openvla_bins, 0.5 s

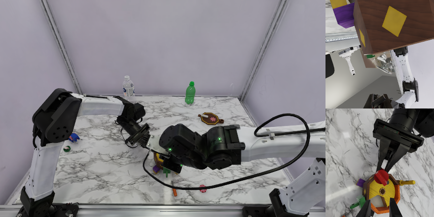R -1 146 538, -49 15 86, 36 -86 36, 19. L -40 160 628, 72 64 -25, 69 -64 35, 13. Camera 659, 1 -77 -64

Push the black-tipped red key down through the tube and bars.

128 127 128 128 128 128 52 128 128 128 128 128 128 0
